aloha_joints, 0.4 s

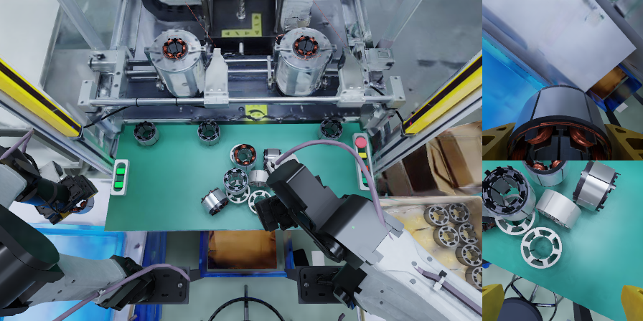R joints 44 56 43 -52 8 19, 175 -88 344, 39 20 -90, 41 -91 -2, 83. L joints 45 97 49 -41 3 4, 196 418 222, 6 0 -100, 65 -76 4, 60. Camera 45 -3 944, 34 1 -94, -1 -100 -1
[0.785, 1.687, 0.863, -0.709, 0.052, 0.075, 0.64, 0.774, 0.979, 0.744, -0.909, 0.144, 0.329, 0.89]

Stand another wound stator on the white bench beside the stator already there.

[0.862, 1.942, 1.060, -0.628, 0.047, 0.148, 0.21, 0.864, 1.030, 0.724, -0.883, 0.172, 0.370, 0.89]
